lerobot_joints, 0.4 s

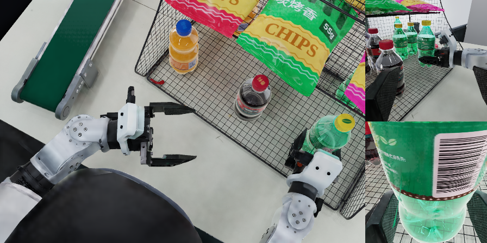R joints -11 -3 -8 13 3 -1 8, 366 -175 65, 98 4 -17, 4 -100 -2, 59. L joints 8 28 -7 -25 -27 2 -45, 226 39 172, 50 -87 2, -87 -50 2, 74. Camera 78 -31 741, 27 15 -95, 49 -87 0
{"right_j1.pos": -10.5, "right_j2.pos": -3.3, "right_j3.pos": -8.3, "right_j4.pos": 13.3, "right_j5.pos": 2.8, "right_j6.pos": -1.4, "right_j7.pos": 8.2, "right_grip.pos": 71, "left_j1.pos": 8.3, "left_j2.pos": 28.2, "left_j3.pos": -6.9, "left_j4.pos": -24.9, "left_j5.pos": -26.7, "left_j6.pos": 2.1, "left_j7.pos": -45.4, "left_grip.pos": 89}

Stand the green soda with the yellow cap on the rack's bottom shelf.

{"right_j1.pos": -18.7, "right_j2.pos": -3.4, "right_j3.pos": -12.7, "right_j4.pos": 31.2, "right_j5.pos": 1.3, "right_j6.pos": -12.0, "right_j7.pos": 2.0, "right_grip.pos": 22, "left_j1.pos": 8.7, "left_j2.pos": 29.3, "left_j3.pos": -6.5, "left_j4.pos": -25.4, "left_j5.pos": -26.6, "left_j6.pos": 3.2, "left_j7.pos": -45.3, "left_grip.pos": 89}
